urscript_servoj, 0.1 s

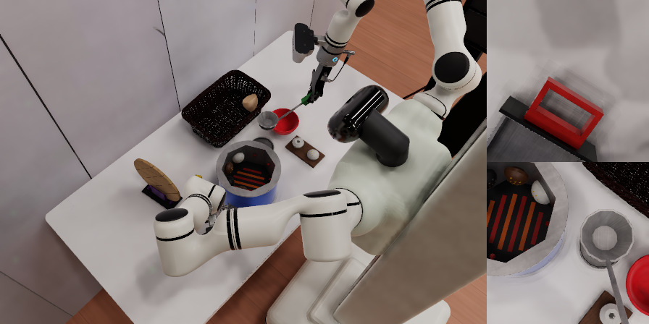R joints 80 46 44 111 -72 76 29, 290 -159 301, 13 11 -99, 64 -77 0, 18. L joints -48 -64 -14 -99 119 -34 143, 320 232 67, 21 -17 -96, 55 84 -3, 43. Camera -96 540 1202, 36 -39 -85, -74 -68 0
servoj([1.3972, 0.7976, 0.7662, 1.9324, -1.2643, 1.3337, 0.5121]) # right
rq_move(181) # right
servoj([-0.8366, -1.1085, -0.2472, -1.7196, 2.0846, -0.5985, 2.4950]) # left
rq_move(78) # left

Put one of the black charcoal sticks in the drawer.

rq_move(255) # right
servoj([-0.8770, -1.0797, -0.2031, -1.7870, 2.0649, -0.5295, 2.6589]) # left
rq_move(255) # left
